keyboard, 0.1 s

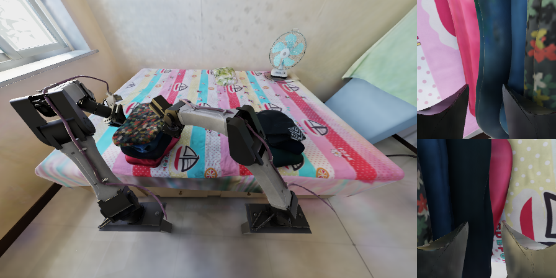R -196 444 436, -25 76 61, 88 44 -19, 39. L -460 436 491, 44 80 41, 90 -41 -17, 40. Camera 567, 0 75 67, 100 0 0

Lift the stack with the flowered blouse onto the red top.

R> d18 r21 s2 i1 L> a7 r20 s3 i2 q1 x1
